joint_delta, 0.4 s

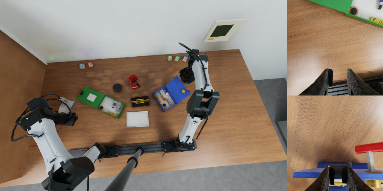R joints -12 125 114 -78 0 54, 419 -335 134, 1 0 -100, -91 -41 -1, 24. L joints 36 73 71 -79 10 48, 201 361 214, 20 -5 -98, -20 -98 1, 26. Camera 55 -27 896, 34 -2 -94, -8 -100 -1

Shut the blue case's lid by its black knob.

R520491522463501521496 L500500500500500500499
